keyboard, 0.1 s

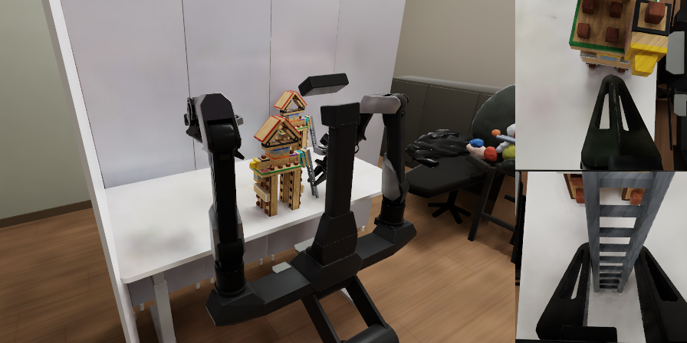R 215 540 1107, -72 59 -37, -46 0 89, 31. L -56 380 961, 63 63 45, 58 0 -81, 0. Camera 613, 0 41 91, 100 0 0

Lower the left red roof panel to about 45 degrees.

R> x31
